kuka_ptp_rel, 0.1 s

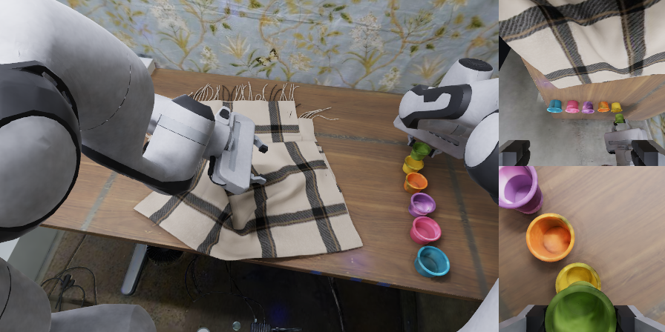R joints -19 42 7 -93 -8 135 -110, 672 -398 98, -1 -1 -100, 54 84 -1, 49. L joints 19 4 -30 -142 -81 126 3, 450 44 216, 7 -84 -53, 100 9 0, 78. Camera -6 -2 807, 60 10 -80, 17 -99 0

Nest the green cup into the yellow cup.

R: PTP_REL {A1 -0.11, A2 -0.04, A3 0.06, A4 -0.55, A5 -0.19, A6 0.72, A7 -0.19}
R: GRIP(44.4)
L: GRIP(77.6)
